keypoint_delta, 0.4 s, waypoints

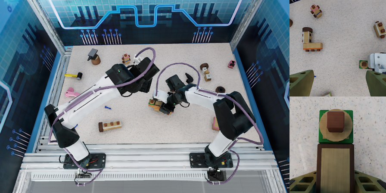R 76 886 440, -47 88 11, 29 3 96, 31. L -44 651 452, 2 77 64, 96 15 -22, 66. Camera 933, -2 87 49, 100 2 0

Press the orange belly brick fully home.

R498501501501498521494495495 L504499501510497500501499505
